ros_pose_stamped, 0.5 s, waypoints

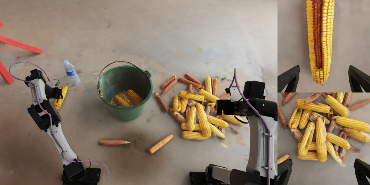R 284 -380 308, 49 2 -87, 3 -100 -1, 90. L 450 598 86, 19 -3 -98, -3 -100 3, 70. Camera -114 30 1004, 56 2 -83, 3 -100 0
right_pose: {position: {x: 0.2837, y: -0.3799, z: 0.3078}, orientation: {x: -0.967, y: -0.011, z: -0.256, w: 0.009}}
right_gripper: {position: 0.0896}
left_pose: {position: {x: 0.4501, y: 0.5983, z: 0.0857}, orientation: {x: 0.995, y: -0.012, z: 0.096, w: 0.014}}
left_gripper: {position: 0.0698}

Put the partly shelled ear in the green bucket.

right_pose: {position: {x: 0.2837, y: -0.3799, z: 0.3080}, orientation: {x: -0.967, y: -0.011, z: -0.256, w: 0.009}}
left_pose: {position: {x: 0.4611, y: 0.5992, z: 0.0932}, orientation: {x: 0.992, y: -0.027, z: 0.119, w: 0.009}}
left_gripper: {position: 0.0704}
